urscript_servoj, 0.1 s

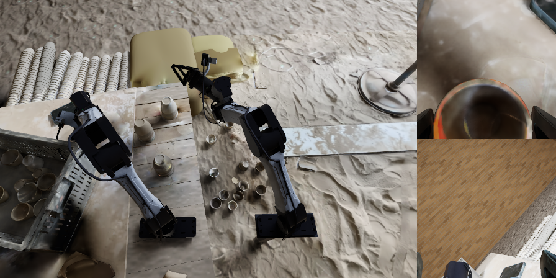R joints 28 138 94 68 -31 62, 521 163 251, 46 82 35, 70 -9 -71, 93. L joints 37 126 90 -24 -31 -41, 366 592 52, 4 68 -73, 100 -6 0, 77. Camera -115 50 892, 47 1 -88, -1 -100 -2
servoj([0.4834, 2.4173, 1.6433, 1.1865, -0.5353, 1.0793]) # right
rq_move(13) # right
servoj([0.6402, 2.1949, 1.5794, -0.4116, -0.5465, -0.7149]) # left
rq_move(54) # left

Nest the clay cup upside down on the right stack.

rq_move(11) # right
servoj([0.6406, 2.2017, 1.5813, -0.4119, -0.5480, -0.7124]) # left
rq_move(66) # left
